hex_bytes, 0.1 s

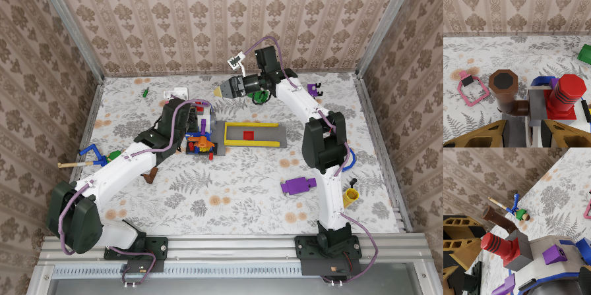R -28 721 615, -96 26 -6, 16 72 67, 79. L -136 725 542, 9 49 87, 100 -7 -7, 23. Camera 948, -3 87 49, 100 3 0

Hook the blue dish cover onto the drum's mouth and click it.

8008008008008008002517FB802800800800800C3F
